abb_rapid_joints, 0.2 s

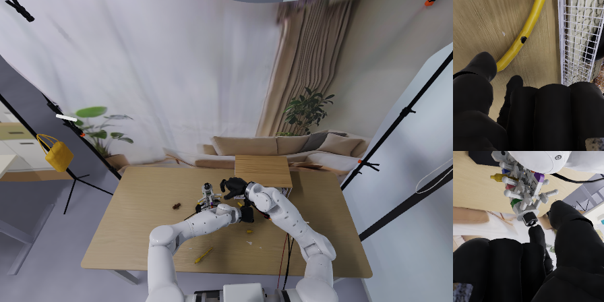R joints -42 -60 52 -111 -20 27 48, 467 34 383, -19 78 -60, -98 -18 8, 23, tips 2 -129 206, 11 -154 197, -20 -127 106, -7 -125 94, 13 -116 90. L joints 27 -71 4 -76 79 -22 -1, 478 -91 90, 22 9 -97, 27 -96 -2, 29, tips -18 134 206, 0 168 202, -19 130 105, -5 128 94, 12 123 87. Camera -52 61 1270, 67 -4 -74, -5 -100 1
T_ROB_R: MoveAbsJ [-42.1,-60.4,51.5,-111.4,-19.8,26.9,48.1], vmax, fine, tool0;
T_ROB_R: g_MoveTo 22.5;
T_ROB_R: Set_thumb [2.2,-129.0,206.0];
T_ROB_R: Set_index [11.5,-154.5,197.3];
T_ROB_R: Set_middle [-20.2,-127.4,106.3];
T_ROB_R: Set_ring [-6.6,-125.1,94.3];
T_ROB_R: Set_little [13.5,-116.0,89.7];
T_ROB_L: MoveAbsJ [26.6,-71.4,3.8,-76.0,78.9,-21.6,-1.0], vmax, fine, tool0;
T_ROB_L: g_MoveTo 29.3;
T_ROB_L: Set_thumb [-17.5,134.4,206.4];
T_ROB_L: Set_index [0.1,168.3,201.7];
T_ROB_L: Set_middle [-19.2,129.8,105.3];
T_ROB_L: Set_ring [-4.6,128.4,93.9];
T_ROB_L: Set_little [12.0,122.6,87.5];

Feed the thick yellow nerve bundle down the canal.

T_ROB_R: g_MoveTo 25.5;
T_ROB_R: Set_thumb [2.7,-129.4,205.8];
T_ROB_R: Set_index [11.7,-153.9,196.9];
T_ROB_L: MoveAbsJ [28.1,-76.3,3.1,-69.3,78.6,-19.1,-2.2], vmax, fine, tool0;
T_ROB_L: g_MoveTo 32.5;
T_ROB_L: Set_thumb [-17.3,134.6,206.3];
T_ROB_L: Set_index [0.2,168.0,201.5];
